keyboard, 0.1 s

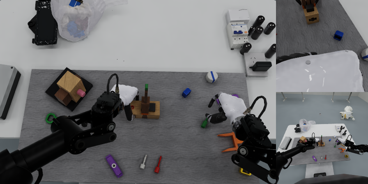R 230 876 275, -68 70 23, 33 1 94, 23, tips -56 114 185, -63 163 203, -63 120 151, -83 124 141, -103 129 132. L -9 913 293, 46 85 -24, 18 17 97, 52, tips 35 104 188, 38 190 198, 43 127 147, 64 131 139, 85 135 132. Camera 977, 0 93 36, 100 0 0

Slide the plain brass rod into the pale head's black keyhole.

R> d17 f4 s3 e2 l1 x3 L> x47
